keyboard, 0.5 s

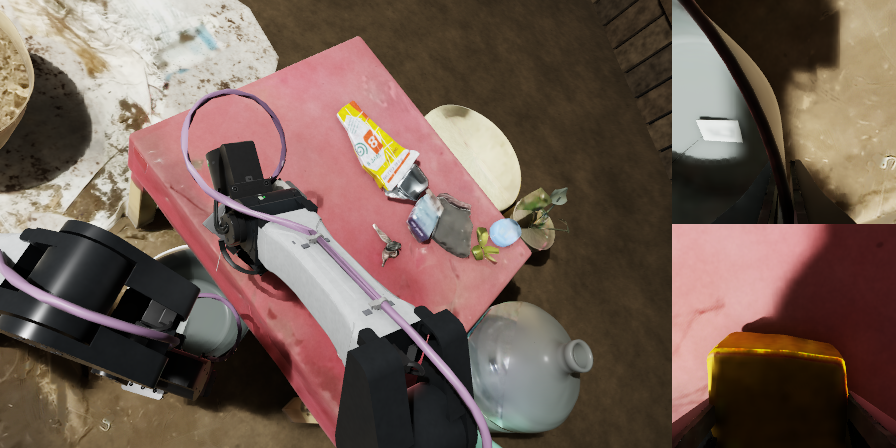R 149 670 252, 20 93 30, 81 1 -59, 60. L 74 878 71, 34 94 4, -23 12 -96, 5. Camera 698, 38 85 37, 91 -41 0

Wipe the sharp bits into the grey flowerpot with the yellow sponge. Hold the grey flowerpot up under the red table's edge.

R> a4 r31 s25 e4 x10 L> x5
